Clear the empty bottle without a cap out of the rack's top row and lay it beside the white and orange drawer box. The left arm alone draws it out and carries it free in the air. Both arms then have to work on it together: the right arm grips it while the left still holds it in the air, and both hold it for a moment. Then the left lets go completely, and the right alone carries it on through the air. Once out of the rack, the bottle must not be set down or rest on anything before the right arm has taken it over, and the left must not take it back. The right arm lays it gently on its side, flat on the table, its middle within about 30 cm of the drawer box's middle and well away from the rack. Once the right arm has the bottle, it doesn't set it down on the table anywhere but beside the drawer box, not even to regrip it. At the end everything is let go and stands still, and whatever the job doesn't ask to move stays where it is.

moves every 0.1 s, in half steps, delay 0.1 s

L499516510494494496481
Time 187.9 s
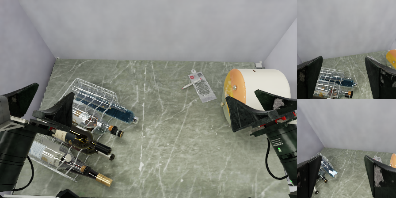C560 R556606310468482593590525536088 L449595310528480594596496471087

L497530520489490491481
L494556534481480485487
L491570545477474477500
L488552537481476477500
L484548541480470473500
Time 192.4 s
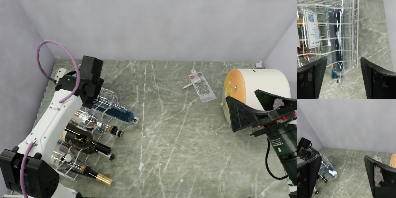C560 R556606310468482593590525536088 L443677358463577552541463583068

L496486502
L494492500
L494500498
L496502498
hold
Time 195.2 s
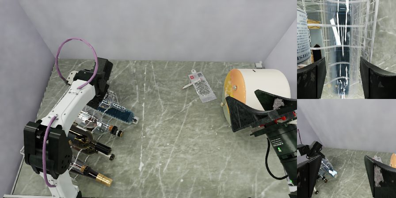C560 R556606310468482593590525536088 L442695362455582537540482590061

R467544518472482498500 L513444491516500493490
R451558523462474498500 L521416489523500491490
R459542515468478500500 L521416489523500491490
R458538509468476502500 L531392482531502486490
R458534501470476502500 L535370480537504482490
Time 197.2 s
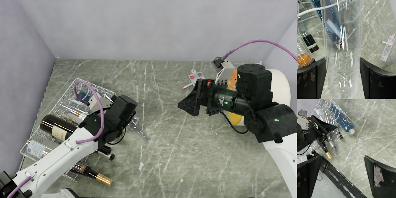C560 R530643326433550555574553542088 L477684335492570571565450557061

R458522497472474504500 L591414476540524461490
R456526497472472502500 L593410474540526461490
R454528495472470502500 L593408474542526459490
R455524493474470504500 L589406477540524459490
R457524491474472504500 L585404479540522459490
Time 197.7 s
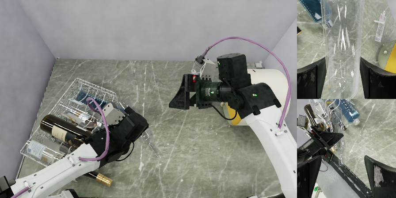C560 R524652330428559536569561538088 L491686325512564576570441539061

R461518488476474503500 L577400487538518462490
R465510488480476505500 L570398492538516462490
R469506486482478505500 L560398494534512462490
R475502484484480505500 L552398497532510462490
R481492483490484505500 L538398504528504464490
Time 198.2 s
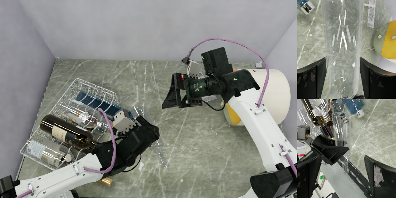C560 R519659332426564519566567534088 L502686319525557578571434525061

R481490483492486504500 L534398506528504466490
R483490483494486506500 L532400506526504466490
R481492485494486506500 L534402504526504466490
R479496487492486506500 L536404500524506466490
R479496489492486504500 L536402500524506464490
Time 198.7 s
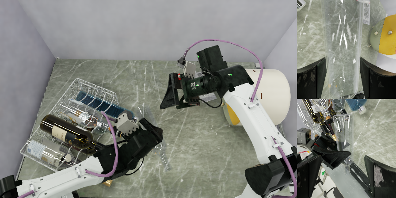C560 R517661332425565513565568533088 L505685318530554579571432520061

R479494489492486504500 L536404502524506464490
R483488485494488506500 L530404504522504467490
R487486483496490506500 L526404506520502467490
R489482481498492506500 L525402509520500467490
R489482483498492506500 L523404509520500467490
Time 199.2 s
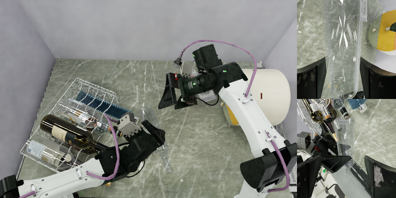C560 R516662333425566509565569532088 L507685316533552579570431516061

R489482483498492506500 L523404509520500469490
R489482483498492506500 L521406509518500469490
R491484487500492506500 L519410509516500471490
R494488492500494504500 L517424509514500475490
R498496496 L517444509511500481490
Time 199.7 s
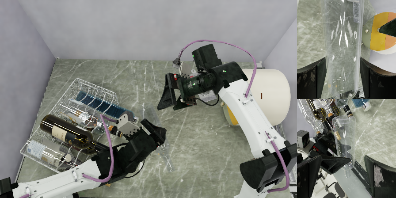C560 R515661331424564506562571534088 L508679316536546581565425513061

L514466507507500488490
R500504500 L512480503504500494490
R500504502 L510486501
R500504502 L506492502
R500504502 L504500502
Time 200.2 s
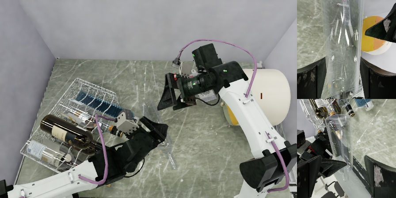C560 R514660331423564505561571535088 L509673317539539583560420510061

L500508500
L500510500
L500510500
L500510500
L500510500
L498506500
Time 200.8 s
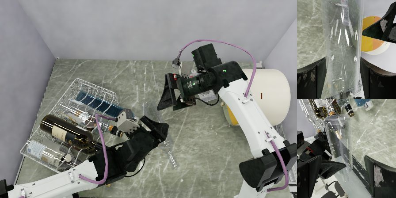C560 R514660331423564505561571534088 L510672317539539583560420509061

L498504500
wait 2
R486510495498494498500
R471520488496486494500
R455532483494480492500
R453540481489478491500
R471534482491484491500
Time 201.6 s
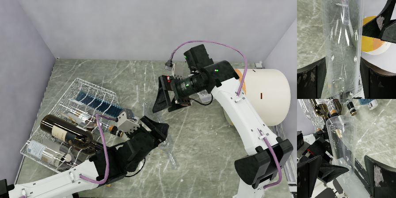C560 R509663329424565499560571538088 L510673318539539583560420510061

R481528485491488491500
R487522487492490493500
R487522491494492492500
R489522491494494492500
R493522490494494492500
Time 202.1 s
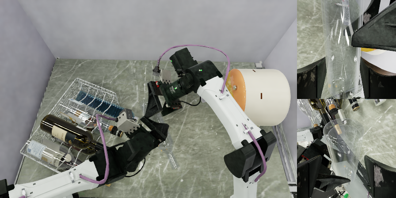C560 R504667327426567490559571539088 L510673317539539583560421510061

R496516492494496494500
R496516494496496494500
R494518494494496492500
R492518495494494492500
R494516494496496494500
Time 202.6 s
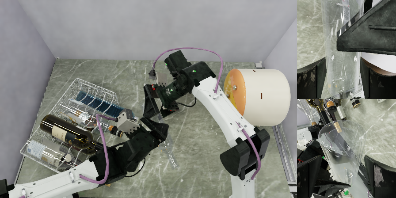C560 R501670326428568485559571539088 L510673317539540583560421510061

R502514494496498494500
R506508494498500494500
R508508496498500494460
R508508496498500494460
R508508496498500494460
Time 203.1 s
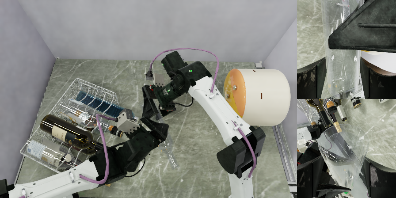C560 R500672326429569484559570540069 L510673317539539583560421510061

R505502492494500498460
R505502492494500498460
R504502492494500498460
R504502492494500498490
R504502492494500498490
R504502492
R504502494
R504502494
R502500494
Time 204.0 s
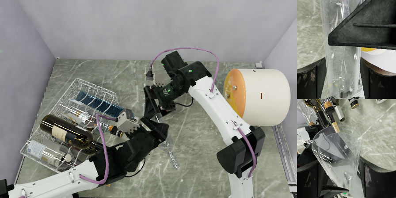C560 R500672326430569484560569540061 L510673317539539583560420510061

R502500496
R500500496
hold
hold
hold
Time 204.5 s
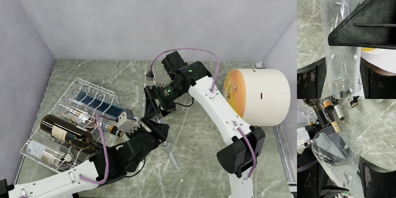C560 R501672326430570483560570540061 L510673317539540583560420510061

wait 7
L498500500500500500526
L498500500500500500526
L498500502500500500524
R495492510508500504490 L496508498
R493486516512500507490 L496514496494502504500
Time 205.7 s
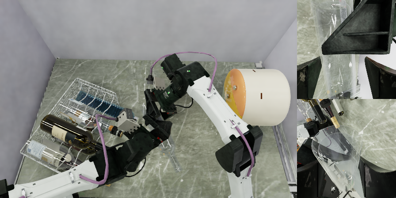C560 R502674323433571478562570535061 L511671318540537584558419508086

R493486516512500507490 L496514494494502504500
R493486516512500507490 L496514494494502504500
R495486514510500505490 L491502479494502504500
R497486510508500505490 L486488465
R517498511510500497490 L479468445
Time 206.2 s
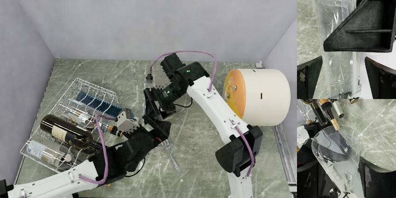C560 R501674324432570480561570537061 L509672317539539584560421509086

R537512512511500489490 L474452433
R541514510509500487490 L477462445
R563528514513502475490 L473472454
R583538515514502467490 L471484458496494506500
R597544514516502461490 L471486454496494506500
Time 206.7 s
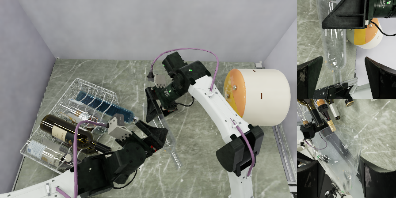C560 R504676327433573484562566542061 L506662307542537583558419507086

R607546511518502459490 L473482458498494504500
R611544511519502457490 L474484466498494504500
R609542511519502457490 L476488473498492504500
R607542517521500457490 L483500483498494506500
R610546521523500454490 L488506493498494506500
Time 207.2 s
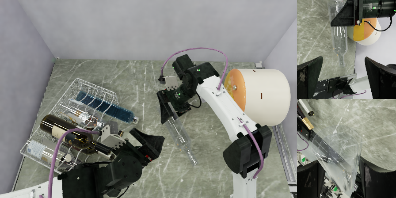C560 R519684330449585491574550546061 L503657299542538582558419507086

R610548521521500455490 L492510498498494504500
R614548523523500452490 L494508498
R614546525523500452490 L498506498
R614544525523500452490 L498504498
R616544525523500452490
